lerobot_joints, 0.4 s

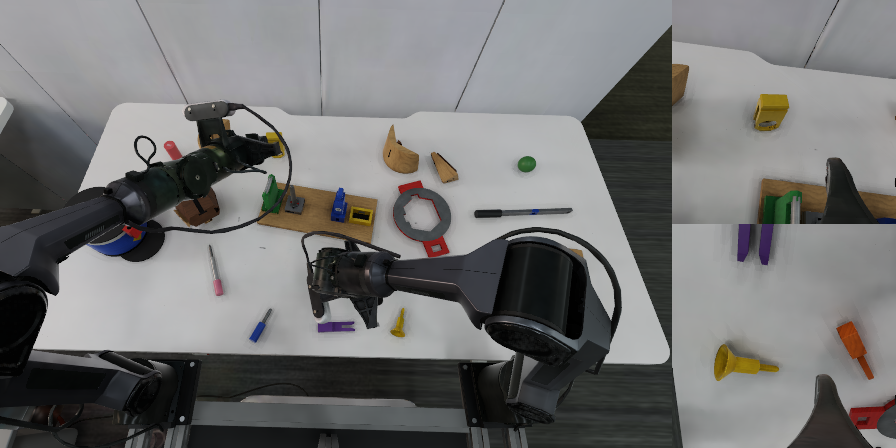R joints 66 112 -62 -23 62 -22, 179 -78 91, 16 -34 -93, 97 23 8, 39. L joints -20 91 -51 -26 -2 5, 423 153 237, 77 -26 -57, -10 -95 30, 32. Camera -12 3 765, 44 -2 -90, 0 -100 2
{"right_j1.pos": 65.7, "right_j2.pos": 111.7, "right_j3.pos": -62.0, "right_j4.pos": -23.3, "right_j5.pos": 62.0, "right_j6.pos": -22.5, "right_grip.pos": 39, "left_j1.pos": -20.3, "left_j2.pos": 91.4, "left_j3.pos": -51.3, "left_j4.pos": -26.2, "left_j5.pos": -2.0, "left_j6.pos": 4.8, "left_grip.pos": 32}

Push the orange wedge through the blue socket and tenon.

{"right_j1.pos": 68.7, "right_j2.pos": 113.0, "right_j3.pos": -60.2, "right_j4.pos": -30.1, "right_j5.pos": 61.6, "right_j6.pos": -33.7, "right_grip.pos": 38, "left_j1.pos": -20.3, "left_j2.pos": 91.4, "left_j3.pos": -51.3, "left_j4.pos": -26.2, "left_j5.pos": -2.0, "left_j6.pos": 4.8, "left_grip.pos": 32}
